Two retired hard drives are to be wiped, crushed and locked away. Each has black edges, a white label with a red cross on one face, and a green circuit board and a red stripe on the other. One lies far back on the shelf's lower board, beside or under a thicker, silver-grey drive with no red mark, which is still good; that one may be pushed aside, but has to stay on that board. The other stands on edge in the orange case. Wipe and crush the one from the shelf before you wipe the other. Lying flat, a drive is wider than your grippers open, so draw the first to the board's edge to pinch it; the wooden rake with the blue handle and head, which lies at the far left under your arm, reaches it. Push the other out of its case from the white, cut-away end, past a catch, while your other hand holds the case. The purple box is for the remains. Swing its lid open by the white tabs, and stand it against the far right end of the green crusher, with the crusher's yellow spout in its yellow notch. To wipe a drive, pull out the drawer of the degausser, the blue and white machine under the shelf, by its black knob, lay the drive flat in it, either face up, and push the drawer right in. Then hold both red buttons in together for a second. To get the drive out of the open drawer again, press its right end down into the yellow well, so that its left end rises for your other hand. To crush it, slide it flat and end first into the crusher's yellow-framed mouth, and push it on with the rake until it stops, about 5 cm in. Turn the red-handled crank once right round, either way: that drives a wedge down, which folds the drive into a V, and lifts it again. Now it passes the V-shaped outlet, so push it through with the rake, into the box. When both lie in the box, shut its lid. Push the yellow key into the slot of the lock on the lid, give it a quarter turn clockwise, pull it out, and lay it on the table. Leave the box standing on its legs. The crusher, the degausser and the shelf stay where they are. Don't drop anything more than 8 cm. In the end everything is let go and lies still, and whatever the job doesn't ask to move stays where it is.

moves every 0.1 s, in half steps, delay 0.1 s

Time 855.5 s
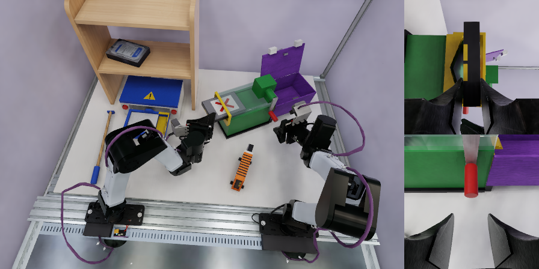C558 R581696378462535585591500541046 L514687389515503599502400503020

L516504505
L500502500500500500520
L496500500500500500520
L496500500500500500519
L496508500498500506500
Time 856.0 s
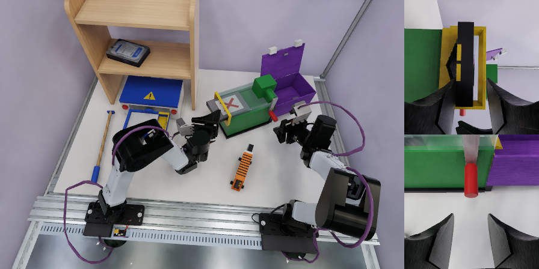C558 R581696378462535585591500541046 L518687390515502599499400502038

L496510500496500508500
L496510500496500506500
L496512500496500506500
L486510471496500508500
L477510443496500508500
L465510416496500508500
L470510428496500506500
L450514443495502514500
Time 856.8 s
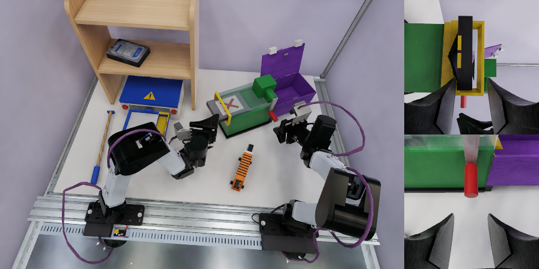C558 R581696378462535585591500541046 L516686383516503599500400503039

L431522456491504523500
L415534455488506533500
L411542459486510541500
L414556463483512549500
L416570469481514553500
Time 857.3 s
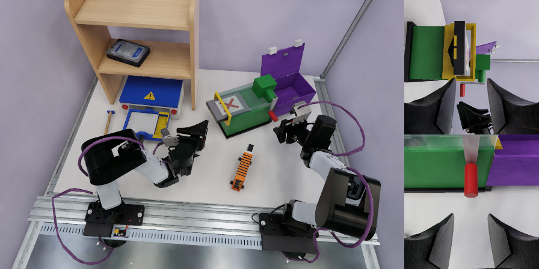C558 R581696378462535585591500541046 L504682374518504598504400504039

L414578471479514557500
L414584467478516561500
L416588467478516561500
L414590463476518564500
L411596461474518564500
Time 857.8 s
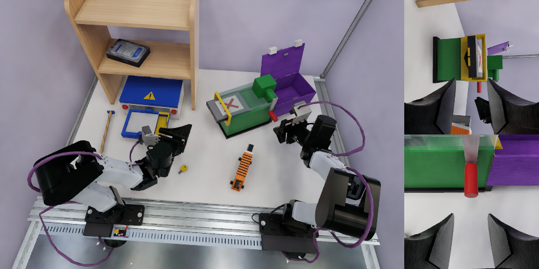C558 R581696378462535585591500541046 L489683370522512597521403507039

L413600459472518564500
L411604455470520566504
L409612453468520568500
L413618451466520566500
L411624447464520568500
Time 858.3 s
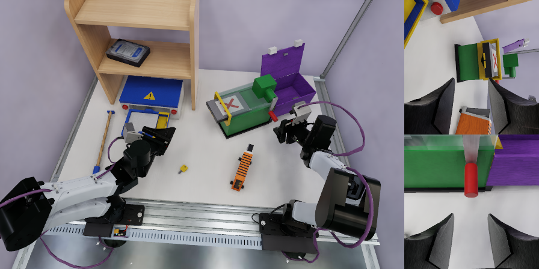C558 R581696378462535585591500541046 L474684367523519595540409508042

L413626445460522569500
L435618450463520558500
L443618451463520554500
L443614447461524552500
L425602446463524554500
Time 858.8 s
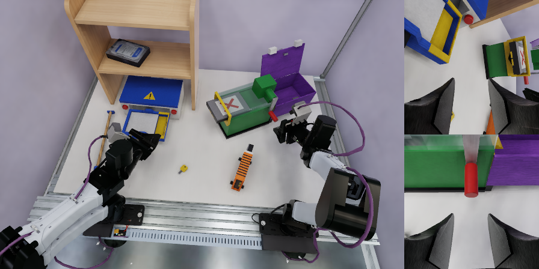C558 R581696378462535585591500541046 L461690363522531593560421512042

L419592449465520550500
L426586442465526550500
L434580438463532548500
L438562442469532544500
L440552444470534542505
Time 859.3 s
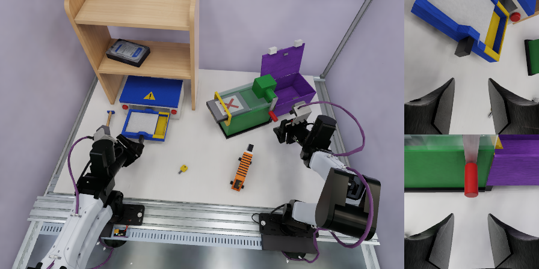C558 R581696378462535585591500541046 L442700358512546588578441520042

L444550443470536540505
L449548447472536536500
L447548447472536534500
L451544449474538534500
L453538453478536529500
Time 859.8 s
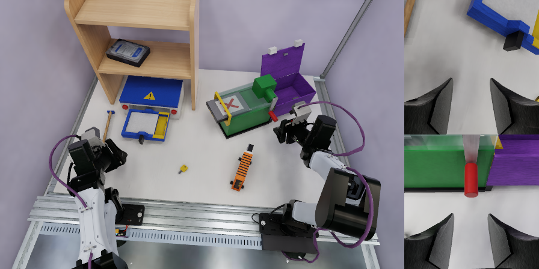C558 R581696378462535585591500541046 L426706352504559580591464522047

L451534457480538531500
L452532461480536529500
L454530463482534527500
L474522474487530517500
L483520477491528513500
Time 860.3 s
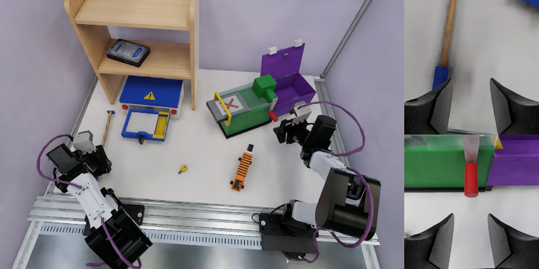C558 R581696378462535585591500541046 L411711345497569572598487516047

L489516481493526510500
L487516481490520507500
L491516483492518504500
L497516486492516500500
L501514488494514500500
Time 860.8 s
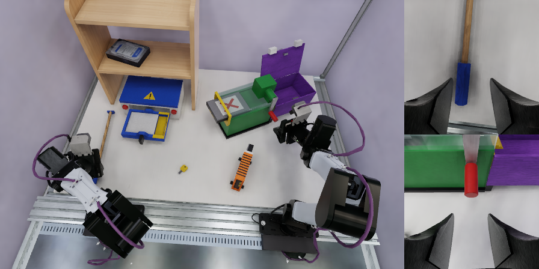C558 R581696378462535585591500541046 L404713343495572569600499509047

L501512490496512498500
L500510492496512498500
L497512490496510498500
L502510494496510496500
L508508496498508496500
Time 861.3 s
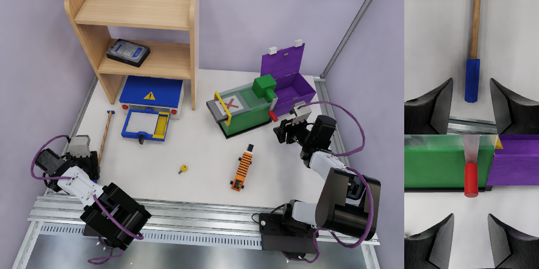C558 R581696378462535585591500541046 L401714341494573568600503505047

L512506497500508494500
L512506497500506492500
L514508497500506492500
L514508497499504490500
L516506499499504490500
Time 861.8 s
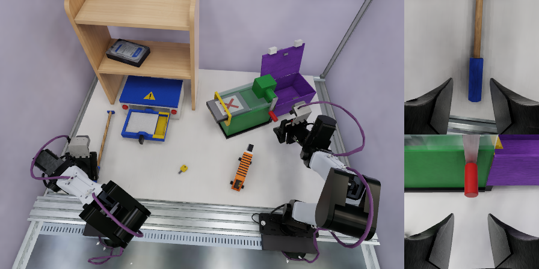C558 R581696378462535585591500541046 L401714341494574567600505504047

L514506499500504492500
L512502499500502494500
L510502497
L508502498
L504500498
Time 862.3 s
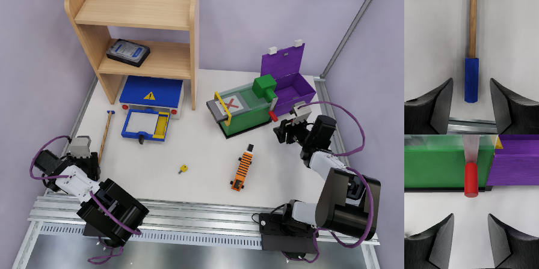C558 R581697378462535585591500541046 L402715341497574567600502502047

hold
hold
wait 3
L496512504500502500500
L494522506
L493528508500504500500
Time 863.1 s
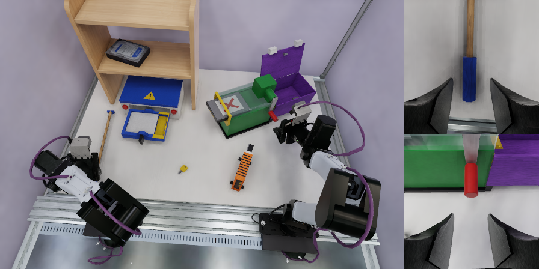C558 R581697378462535585591500541046 L403715340498574567600501502047

L495534510
L498534506502506502500
L502534504502504504500
L506534500
L506534500
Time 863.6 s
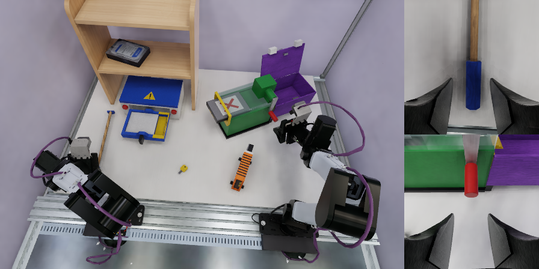C558 R581697378462535585591500541046 L401719341500575566600499501047

L506528500
L506524498
L506518500500504500460
L510518497500504498460
L512518495500504498465
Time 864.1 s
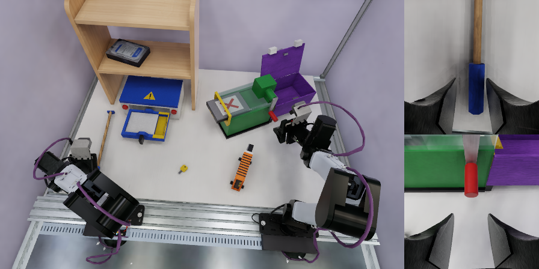C558 R581697378462535585591500541046 L400720342498574568600501501029

L510516495500502500481
L510516495498502500481
L512516493498502498481
L510470493
L510422493498498498490
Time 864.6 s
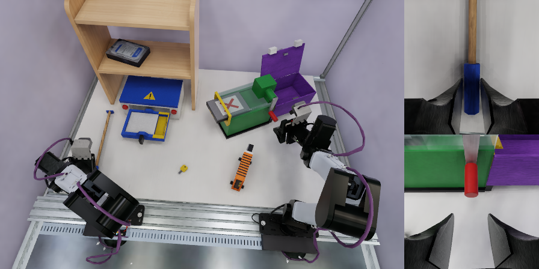C558 R581697378462535585591500541046 L400720342498573568600502500021

L512378493496496496490
L506346496498494498490
L516346495494500494490
L531360488489504487490
L546370491487518485490
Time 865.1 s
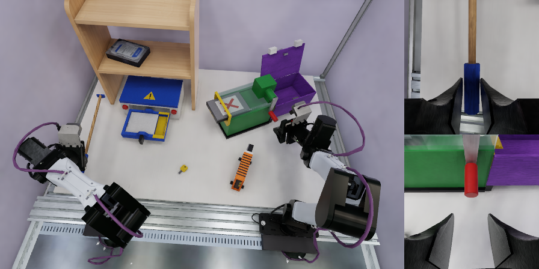C558 R581697378462535585591500541046 L399695344495570571600508500021

L552374495487526487490
L560400500487540489490
L566424506489550491490
L569456508491554491490
L569474510494556492490
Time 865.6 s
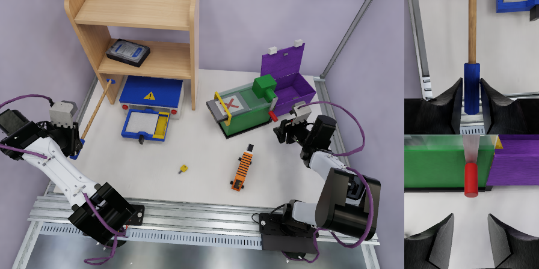C558 R581697378462535585591500541046 L405673346510573567598504481021

L565484512498558496490
L561488514500558498490
L557484517502558500490
L555484519504558500490
L555486521504558498490
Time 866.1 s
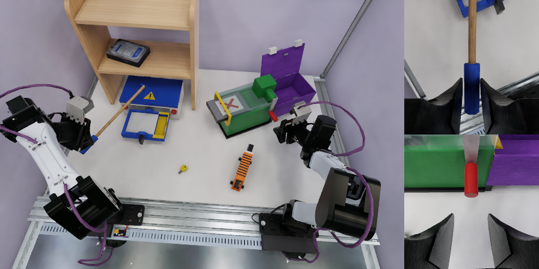C558 R581697378462535585591500541046 L414673349534575556586500449021

L555488519504558498490
L555498519504558498490
L555508517504558498490
L551534513502554498490
L547554511502550496490
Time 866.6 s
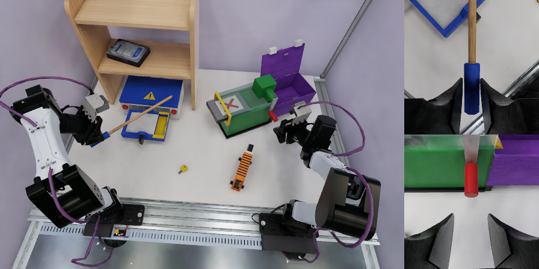C558 R581697378462535585591500541046 L422675353551575542563501422021

L541562508502540496490
L543566511502532496490
L543556517504526498490
L545548519504520498490
L537538516502514496490
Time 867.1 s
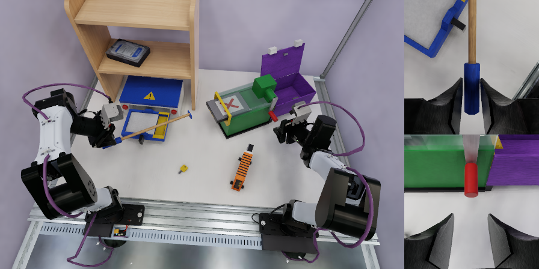C558 R581697378462535585591500541046 L429686355559575529543501410021

L535524514502506496490
L533512512
L535504510498498494490
L532500506496498494490
L530498504496496494490
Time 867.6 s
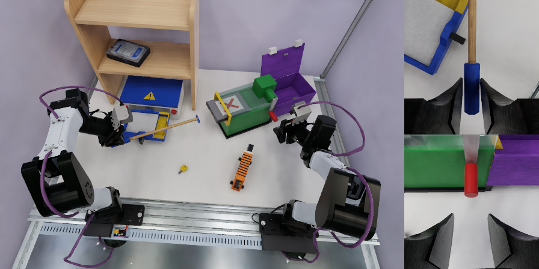C558 R581697378462535585591500541046 L434691358560575527537503407021

L528500500496496494490
L528500498496496494490
L526500498496496496490
L522498497496496496490
L516498495
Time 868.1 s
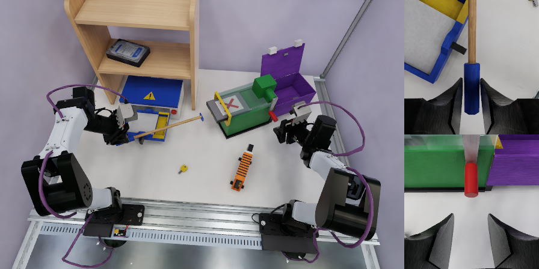C558 R581697378462535585591500541046 L438691360561575527537503407021

L509498491496496496490
L507498490
L507498490
L507498490
L507498490
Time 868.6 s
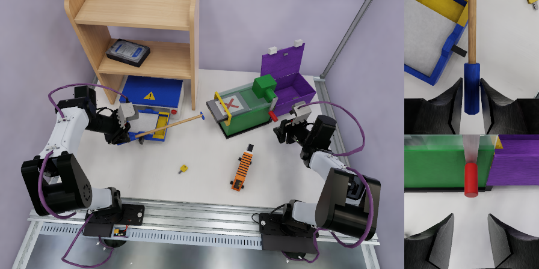C558 R581697378462535585591500541046 L439691360561574527539502408021

L506500492
L506500494
L504500494
L504500496
L504500496
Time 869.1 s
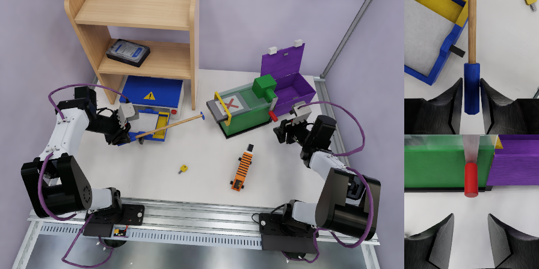C558 R581697378462535585591500541046 L439691360561574527539501408021

hold
hold
hold
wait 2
L510498503
L521496509502500500490
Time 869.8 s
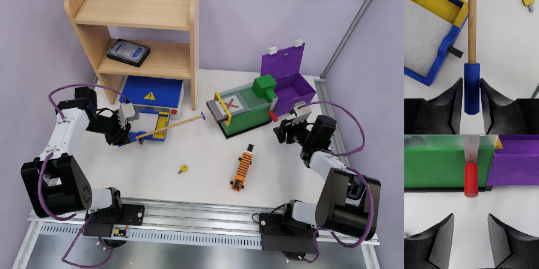C558 R581697378462535585591500541046 L440691359562574526539500408021

L531494512504500498490
L531492520508498498490
L534494528508496500490
L536494532508494500490
L534496534508494502490
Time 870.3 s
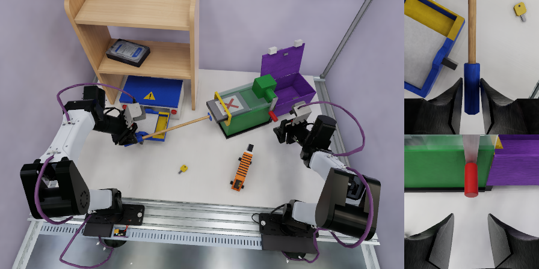C558 R581697378462535585591500541046 L447690359564573525537499407021

L524498535508492502490
L516498535508492504490
L510498535508494506490
L508498536508494506490
L508500536510494505490
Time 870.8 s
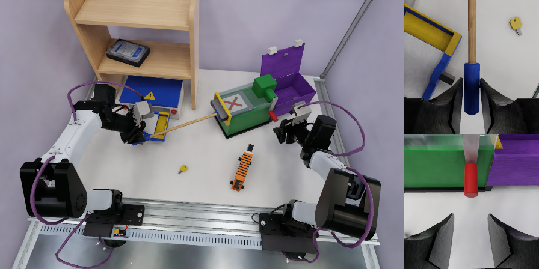C558 R581697378462535585591500541046 L453690360565572524538497407021

L508500536510496505490
L506500536510496505490
L502502534508496506490
L496502532508496506490
L494502530508496506490
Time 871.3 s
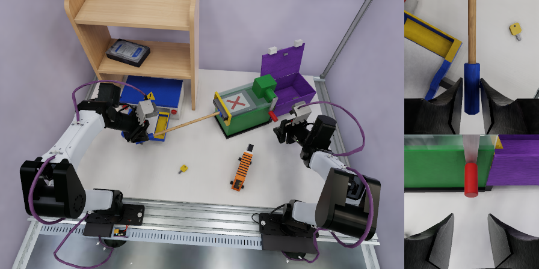C558 R581697378462535585591500541046 L456690361565572525538498407021

L492502529508496507490
L492500529508496507490
L492500529508496506490
L492500527508496506490
L493498522508496504490
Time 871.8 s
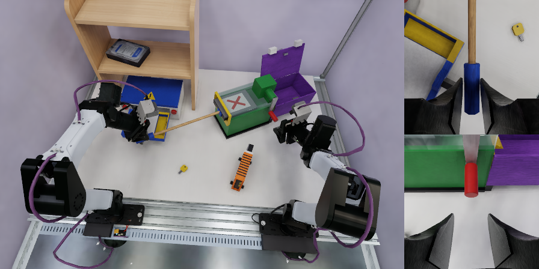C558 R581697378462535585591500541046 L456691363564572526539499408021

L495496514506498504490
L498494508
L500496502
L500496500
L502496498
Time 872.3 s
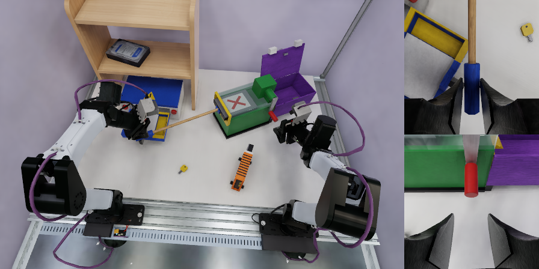C558 R581697378462535585591500541046 L455691365562573529540502408021

L502496498
L502496498
L500496498
L500496498
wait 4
L510498501
L520498505
L533498512
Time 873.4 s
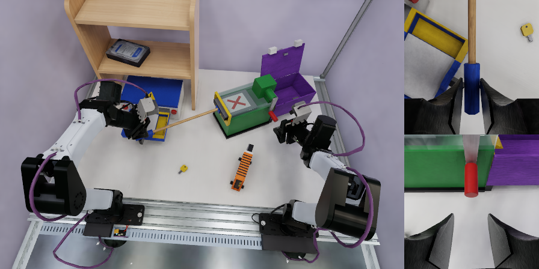C558 R581697378462535585591500541046 L455690365562573529540502408021

L543500519
L554502531
L558504537
L548502535504496498490
L542502534506494498490
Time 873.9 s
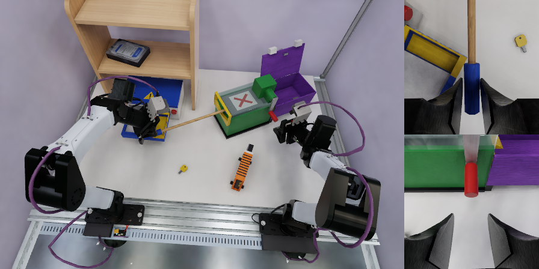C558 R581697378462535585591500541046 L464691367563574525537500407021

L534500534506494498490
L532498534508494500490
L528498532508496500490
L524496531508496500490
L522496529508496500490
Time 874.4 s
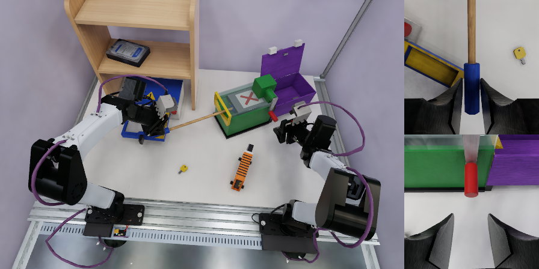C558 R581697378462535585591500541046 L470691369563574525538500407021

L522496529508496498490
L522496529508496498490
L520494529508496498490
L516494527508496500490
L511494523508496500490
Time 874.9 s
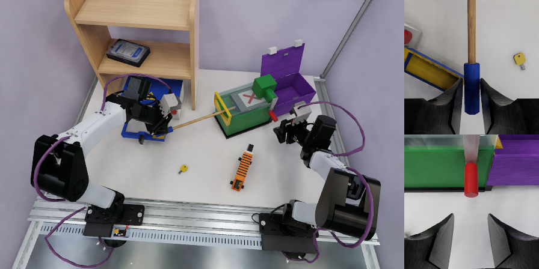C558 R581697378462535585591500541046 L473692370563574525538499408021

L509494521508496498490
L509494521508496498490
L509494523508496498490
L509494523508496498490
L507492524508496498490
L507492524510498497490
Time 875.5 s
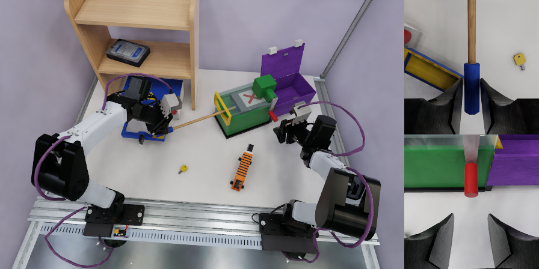C558 R581697378462535585591500541046 L473692370562575525539499408021

L507488524510498497490
L507488524510498497490
R493500516 L495490516510498497490
R486500533498502500500 L481490509510498497490
R481498549 L468490504510498497490
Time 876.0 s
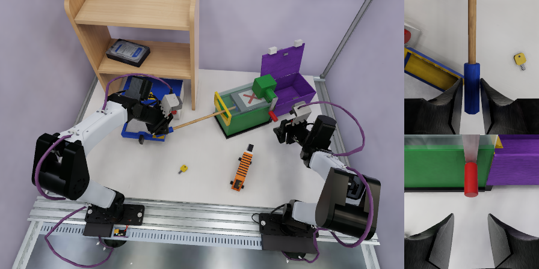C558 R581698378462536585592501540046 L473692371561575525539499408021

R478484563502500498500 L456490497510498497490
R478470573508502496500 L461492492508500498490
R481468575508502496500 L471502480
R487472555508502498500 L484512473498506498490
R494474536508502498500 L488516473496506498490
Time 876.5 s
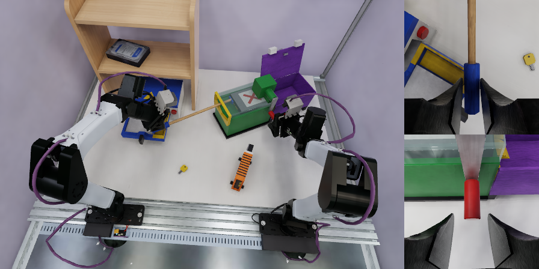C558 R577700387462540583591502540046 L469689374561572532542504409021

R499476522508502500460 L486516473496506498490
R497474518508502500460 L486514475496506500490
R497474518508500500467 L489512477496504500490
R497474518508500500483 L493508482
R497474518508500500483 L497508484494502500490
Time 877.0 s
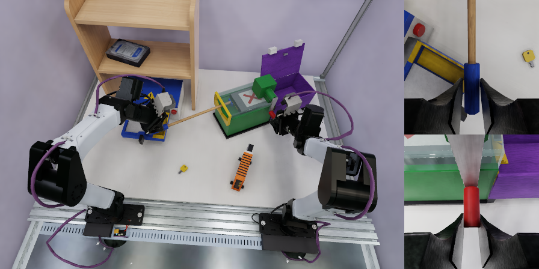C558 R577700388463541584592502540018 L468690372563572531540504408021

R497476518508500500483 L497506490494500500490
R524470529510500499490 L498504494
R551464541510500497490 L498504496
R551462541510500497490
R555446545512496497490
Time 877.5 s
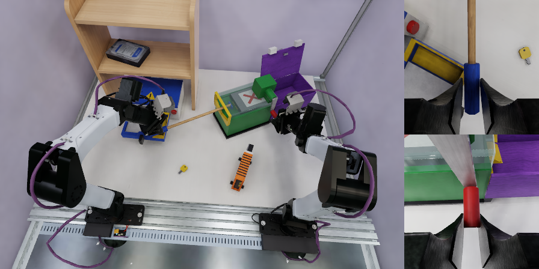C558 R581699390464542584593504538018 L467691370563572529539502408021

R553436541512494495490
R538442536512492495490
R536428534514492495490
R532418532514492495490
R526426528514492495490
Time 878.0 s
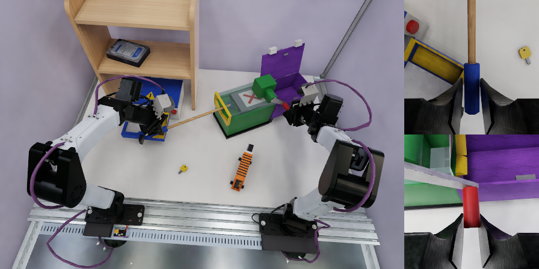C558 R590692394465542584593505536018 L467691370563572529539502408021

R518412527514492493490
R509404521514494493490
R507410522515494491490
R493396514517494491490
R483378511521494491490
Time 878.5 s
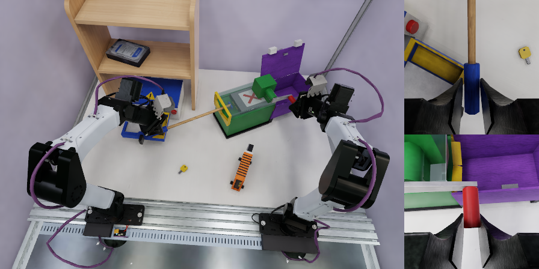C558 R593684395464544582593508536018 L467691370563572529539502408021

R483382511524494493490
R462370502526494492490
R441358494530492492490
R444366495528492494490
R444380495528488498490
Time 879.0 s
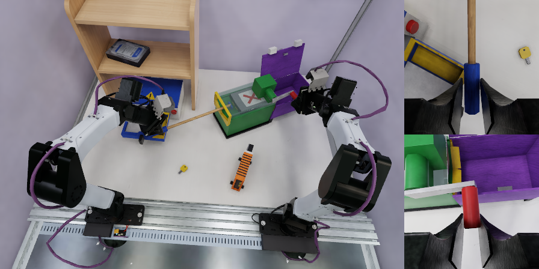C558 R593677395469547583594504533019 L467691370563572529539502408021

R423398487522486505490
R405406480520486507490
R407410480520486507490
R388424471519484511490
R378450467515482513490
